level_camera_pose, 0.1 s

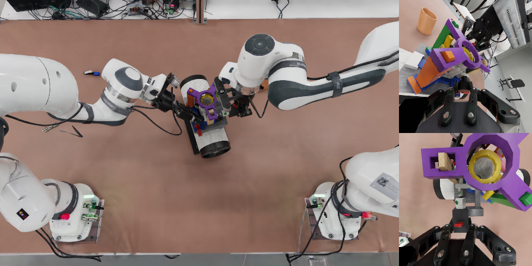R 146 818 406, 0 100 -1, -29 1 96, 37. L -16 815 361, 82 50 -28, 20 -71 -68, 32. Camera 1038, 0 94 35, 100 0 0
R536705351500600499471501596037 L496704340582550472520429432032

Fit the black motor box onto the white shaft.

R536705351500600500472500596000 L496704340582550472520429432000
